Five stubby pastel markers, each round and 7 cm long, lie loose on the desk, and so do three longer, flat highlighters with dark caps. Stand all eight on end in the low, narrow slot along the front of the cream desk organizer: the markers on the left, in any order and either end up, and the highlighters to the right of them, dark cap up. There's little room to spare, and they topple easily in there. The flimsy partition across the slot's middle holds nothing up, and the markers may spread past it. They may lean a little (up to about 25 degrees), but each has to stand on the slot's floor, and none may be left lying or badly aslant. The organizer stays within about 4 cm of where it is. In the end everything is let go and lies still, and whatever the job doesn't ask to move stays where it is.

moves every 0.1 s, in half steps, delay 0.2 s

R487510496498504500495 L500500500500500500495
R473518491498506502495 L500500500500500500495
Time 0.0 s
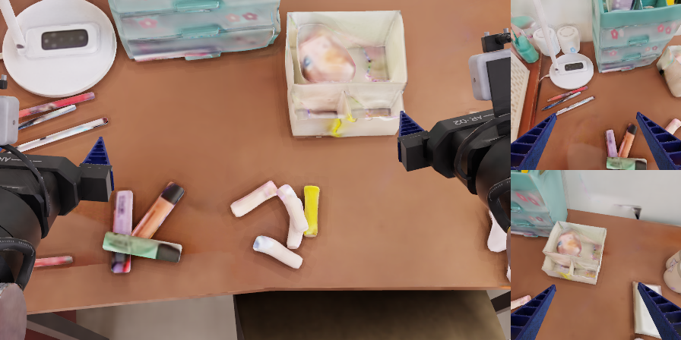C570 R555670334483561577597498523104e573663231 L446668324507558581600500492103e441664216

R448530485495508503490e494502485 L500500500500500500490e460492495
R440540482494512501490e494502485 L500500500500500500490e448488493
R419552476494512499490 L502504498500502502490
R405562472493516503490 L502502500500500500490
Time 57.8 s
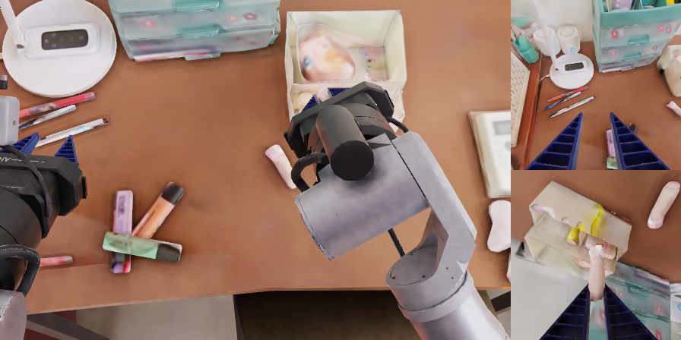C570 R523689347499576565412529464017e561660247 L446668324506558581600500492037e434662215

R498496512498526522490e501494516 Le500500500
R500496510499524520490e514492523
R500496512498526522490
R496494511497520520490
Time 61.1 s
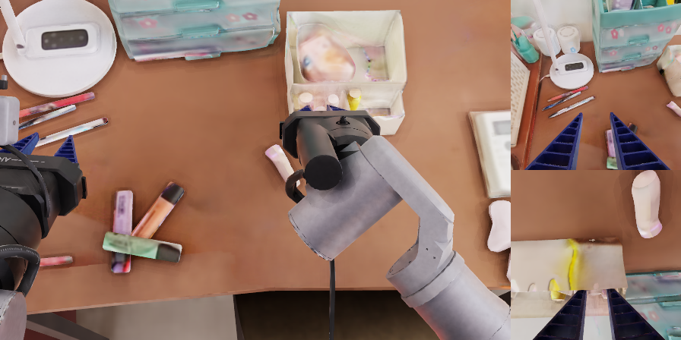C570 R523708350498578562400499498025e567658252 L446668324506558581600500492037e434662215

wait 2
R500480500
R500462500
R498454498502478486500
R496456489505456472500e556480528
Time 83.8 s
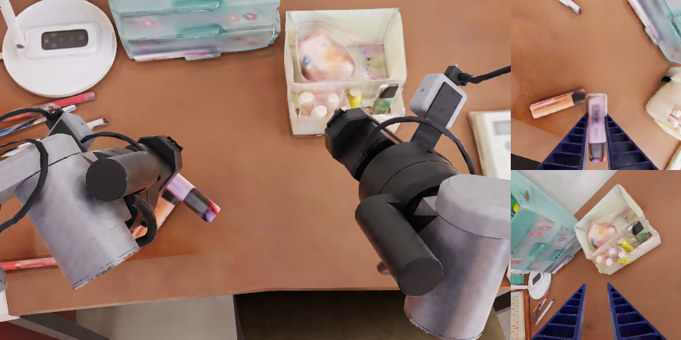C570 R523676329481564574567564462028e604633266 L474698325512584554550448569022e413637248

R466476464489516531500 L567468509528450432490e554596396
R474484473492510521500 L568470508526458429490e574592387
R486492485496506511500 L549476508519466438490
R495498495e495512491 L542486505513476447490
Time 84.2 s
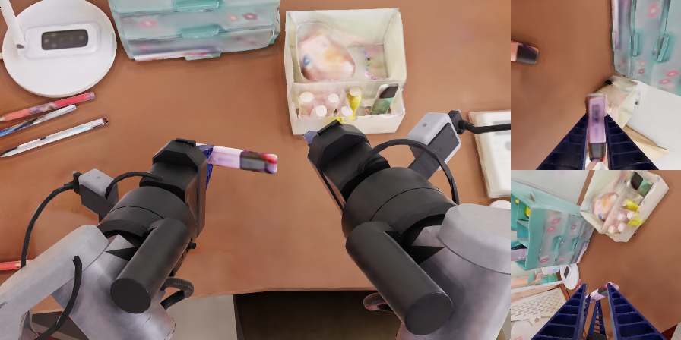C570 R516670321475565572546573450028e600638263 L488691328522562575498423564022e420652233

L527488509511484461490
L520496503507490471490
L507496505502494486490
hold
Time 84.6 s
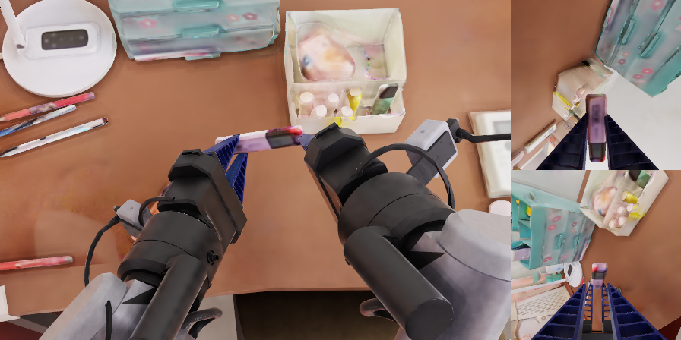C570 R515670320474565571543574448028e599640262 L497686329529542586459424551022e432661218

hold
L502496502
L502496502
hold
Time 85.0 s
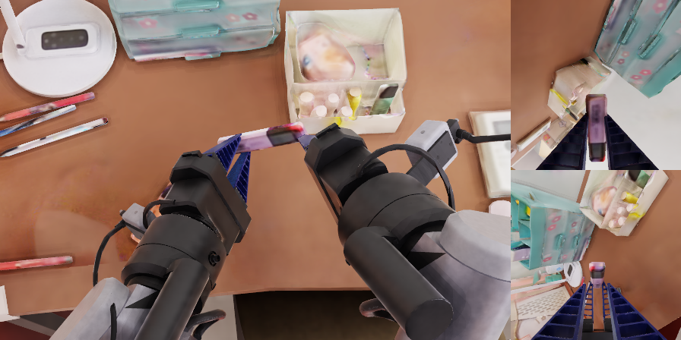C570 R515670320474565571543574448028e599641262 L497687329529543586458425552022e433662217

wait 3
R494510511500500500506
R488520520500500500506
R485530530
R482532535
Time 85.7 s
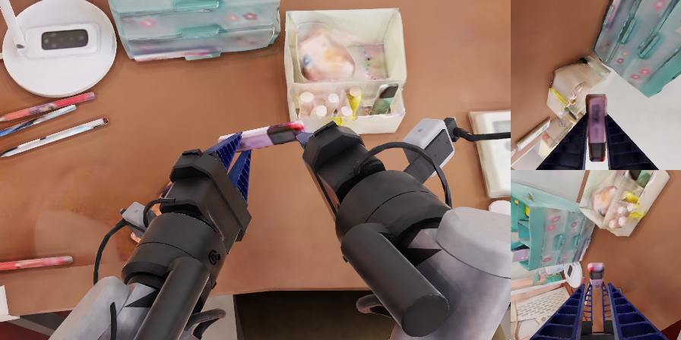C570 R514672322474565571543574448033e598641262 L497687330529543586458426552022e433662217

R487528530
R490522525
R493512515
R497502506
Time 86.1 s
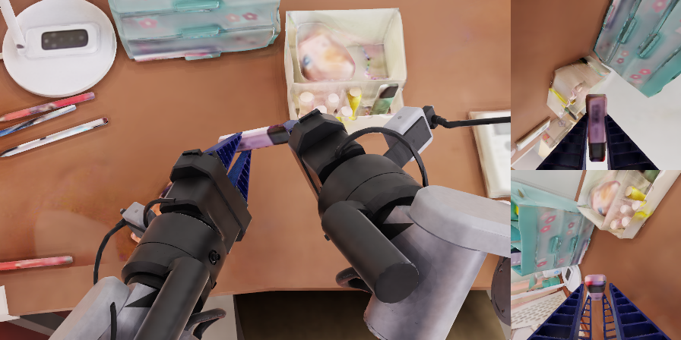C570 R511678328474565571543574448033e596642263 L497687330529543586458426552022e433662217

hold
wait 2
R498498500500498500492
R498500500500498500492
R500500500500500500484
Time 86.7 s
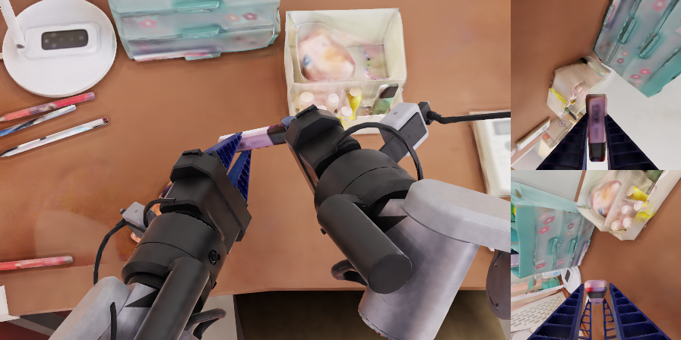C570 R510678329474565571543574448030e595642263 L497687330529543586458426552022e433662217

R500500500500500500484
R500500500500500500486
R500500500500500500492
R500500500500500500492
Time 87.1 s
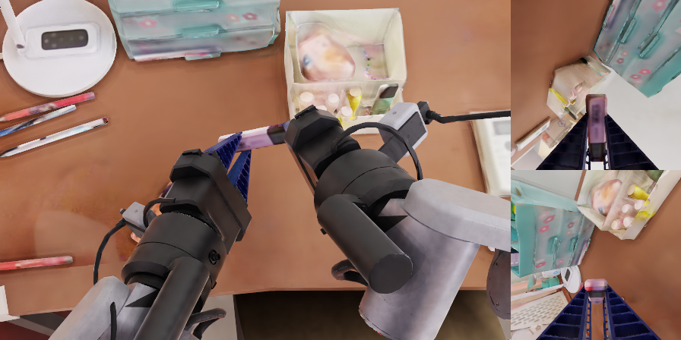C570 R510678329474565571543574448021e595642263 L497687330529543586458426552022e433662217

R500500500500500500492
hold
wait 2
L500500500500500500514
L500500500500500500513
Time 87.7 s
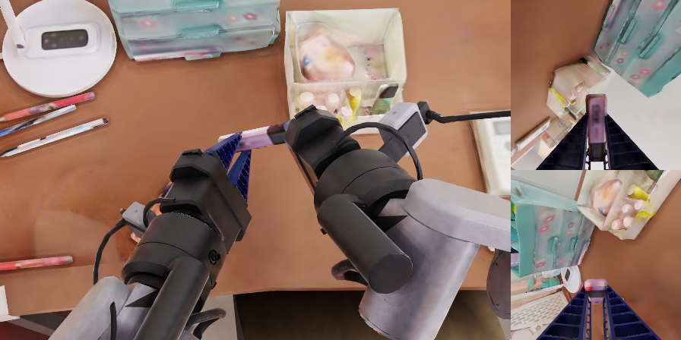C570 R510678329474565571543574448021e595642263 L497687330529543586458426552022e433662217

L500500500500500500509
hold
hold
hold
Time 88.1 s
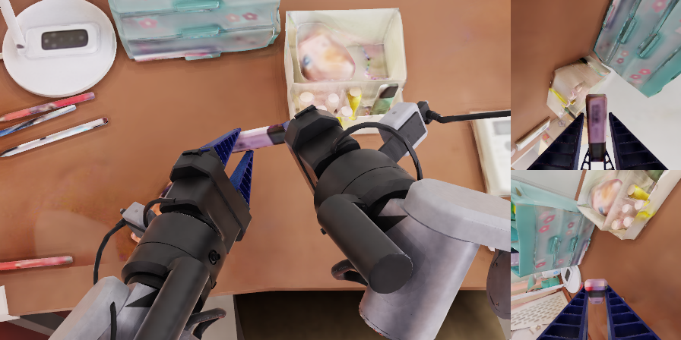C570 R510678329474565571543574448021e595642263 L497687330529543586458426552034e433662216

L493492483
L488484465
L469506458478490496500
L452526457457480491500
R516500511504494489490 L433542466437468489500
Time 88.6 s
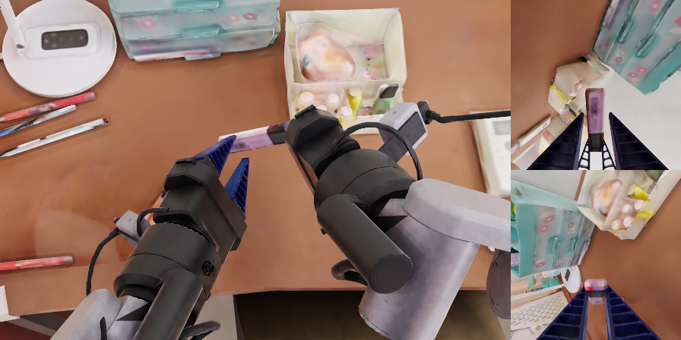C570 R510678329474565571543574448021e596642264 L494687324527549583455430556034e432661216

R533500520510486475490 L420556472420462490500
R557500536518476456490 L417554476417458496500
R573500545520468441490 L411560477416456502500e533480613
R591498558523462427490 L426554479428464506500
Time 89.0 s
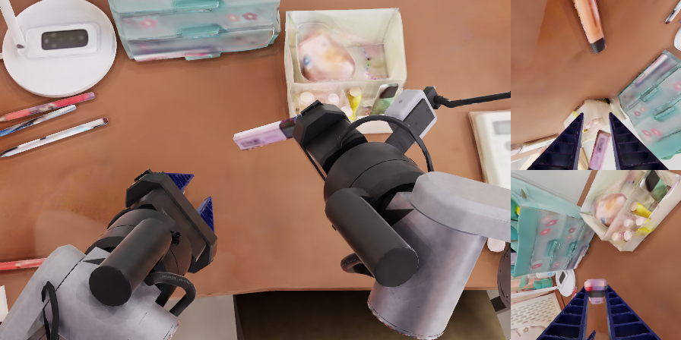C570 R516678332477564573557570456021e598638265 L481697316515582555437465569034e433660224

R601500564522458419490e529442519 L434548483437472510500
R594500557517466426490e520456512 L454536486454480508500
R579500548513472437490 L465524490468486507500e487464553
R557500536508480455490 L485514493483492503500e474472532
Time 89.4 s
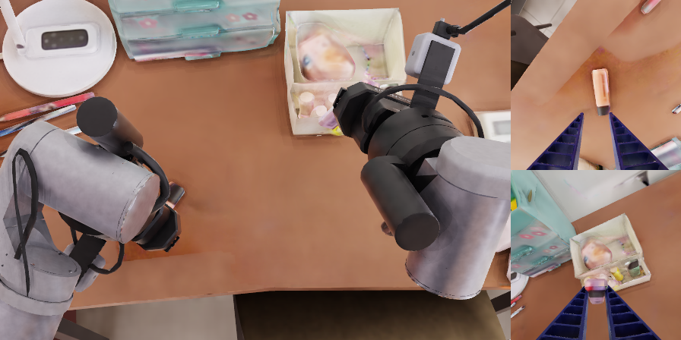C570 R538679345492561579596525491021e605625270 L465709310501600507421497561034e438655245

R540500525505488468490 L487506502
R516500511503492484490
R506500503
hold
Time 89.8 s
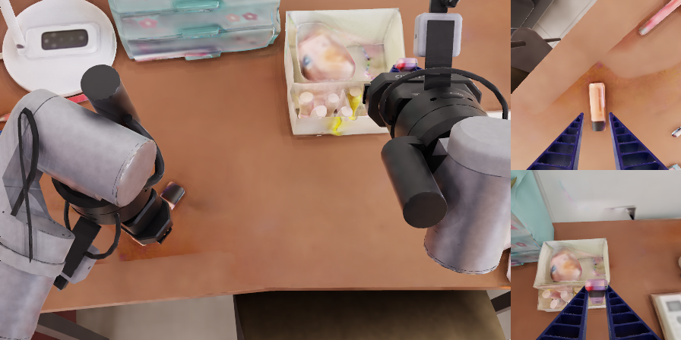C570 R547679350498559581600500502021e607620272 L463710310500600499419500558034e436651250

hold
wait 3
R499516504 L502514502
R501534506500496500490 L505530507500496500500
R506556501 L507542507
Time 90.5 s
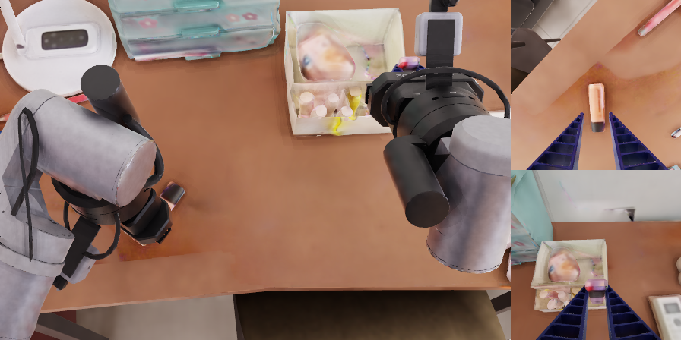C570 R546679351498558581600500503021e607621271 L463711310500600499419500558034e436651250

R509566495500500500490 L507548505e493494505
R505566493502502500490 L504542503e487492506
R506560491 L496532501
R505548493 L500516500
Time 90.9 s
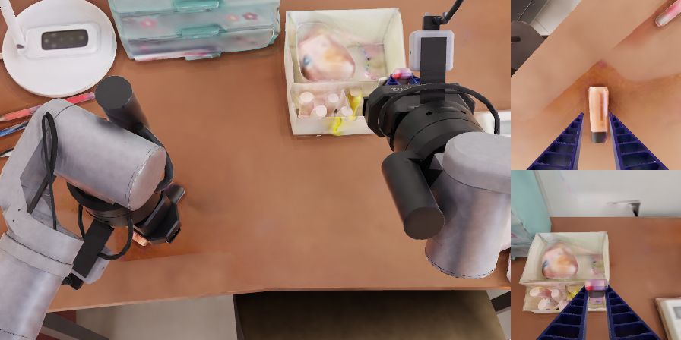C570 R547689352496557582600500505021e606625270 L465719311500600500418501557034e436651251

R505536497 L502506498
R502520498
R500508498e497512491 Le489494502
Re499510492 Le489494502
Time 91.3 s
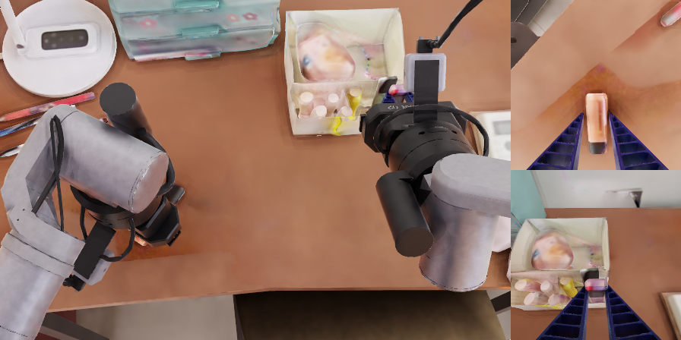C570 R548698351497557582600500504021e604629268 L465722311500600499418500557034e436650251

hold
hold
hold
hold
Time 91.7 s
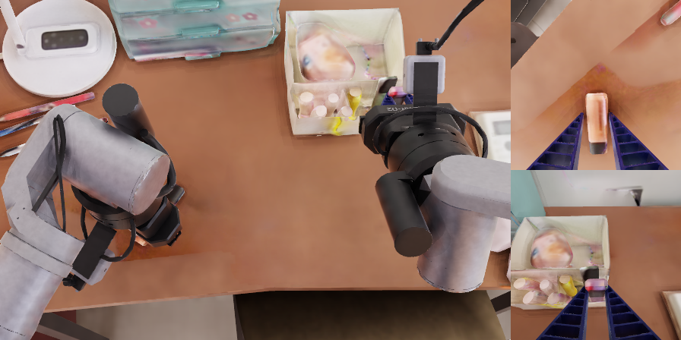C570 R548698351497557582600500504021e604630267 L465722312500600499418500557034e435650251

R500500500500500500514 L500500500500500500492
R500500500500500500507 L500500502500500500492
L500500500500500500484
L500500500500500500484
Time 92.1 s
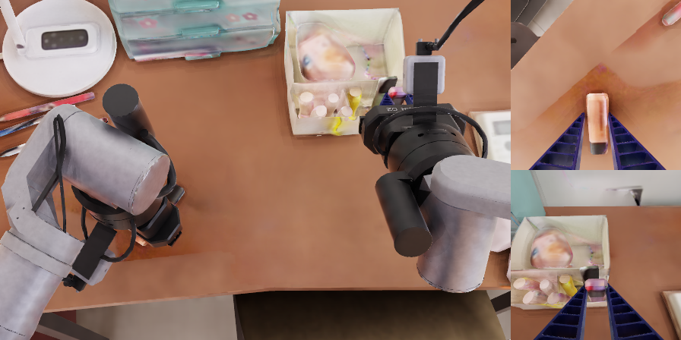C570 R548698351497557582600500504030e604631267 L465722311500600499418500557027e435649252

L500500500500500500486
L500500500500500500492
L500500500500500500492
R501486494 L500482500500500500492
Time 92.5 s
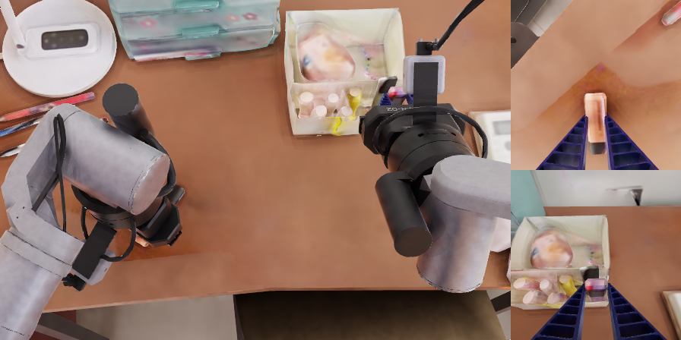C570 R548698351497557582600500504028e604630267 L465722311500600499418500557022e435649252

R502470488 L500466500
R494454477499502506500 L509444508509502497490
R483444469498506514500 L516428513517506495490
R451448455494516537500 L543424524542518493490e457504468
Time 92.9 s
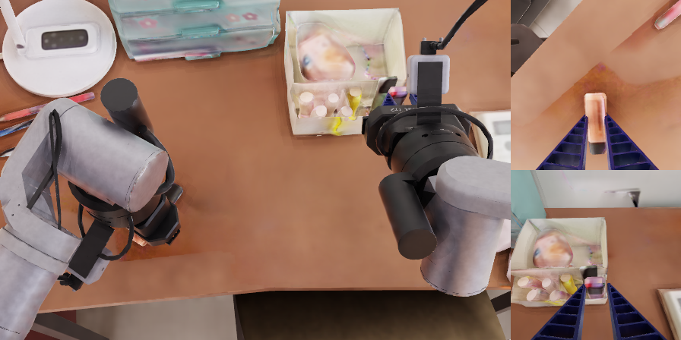C570 R548694349497558582600500503028e606629267 L465718311499600500418500557022e433649251

R426458445490526557500 L563424535564528491490e453514445
R411462436485530566500e482550473 L580436532574540492490
R410460434482532572500e473562467 L584444533578542495490
R413460437480534570500 L583452526575540501490
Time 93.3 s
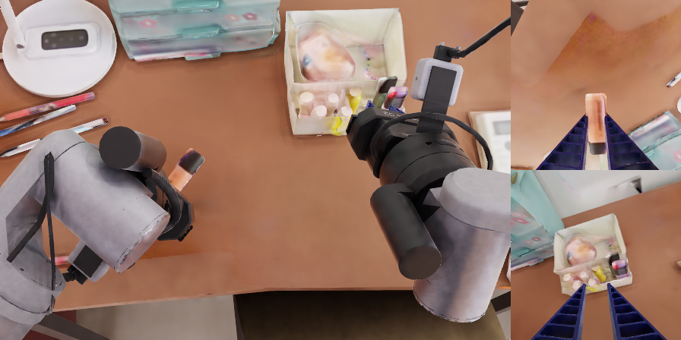C570 R537684339491560579594531488028e606631265 L474702319507593535427481565022e426651244

R419464439479532563500 L577454525572538506490e505528426
R430468449483526552500 L564466519559530510490e514526442
R444474458485522542500 L551476513545522508490
R458480471487516530500 L535484510533518508490
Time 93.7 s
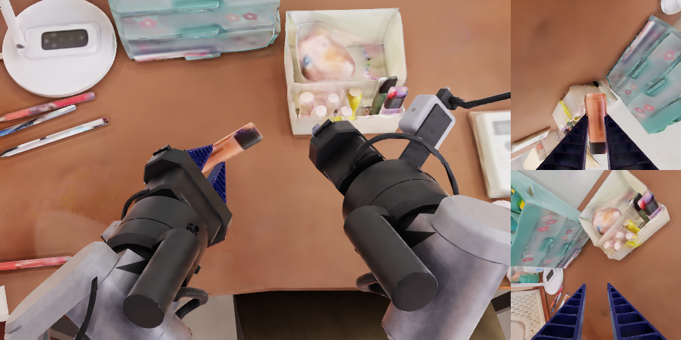C570 R517675325478564574559569458028e597644258 L492690327523557579449438560021e424656228

R471486479490512521500e468528484 L523492508523512506490
R486492489496506511500e480518486 L511498504511504504490e515510486
R497498495 L502504500e510506491
hold
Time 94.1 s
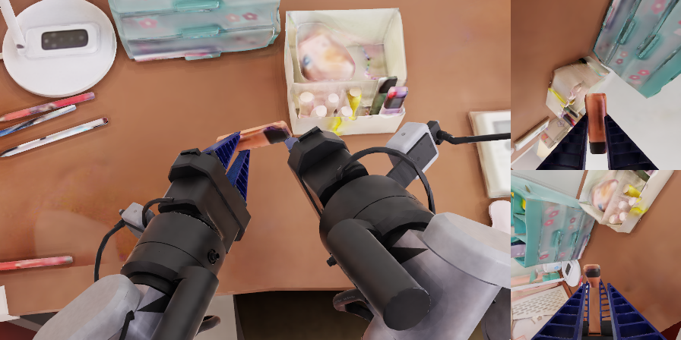C570 R511673321474565571544574449028e591650256 L497687329529543586457426551021e426658224

L495500503
L498500502
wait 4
R494510511500500500506
R486522520500500500506
R483530528
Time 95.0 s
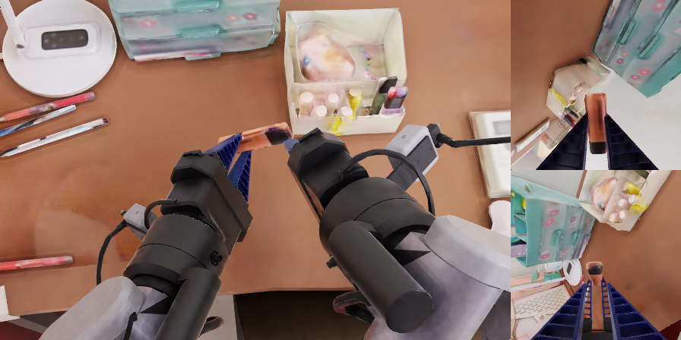C570 R510673321473565572543574449030e591650255 L497687329528543586457425551021e427658223

R480532531
R485528530
R490524525
R496512513
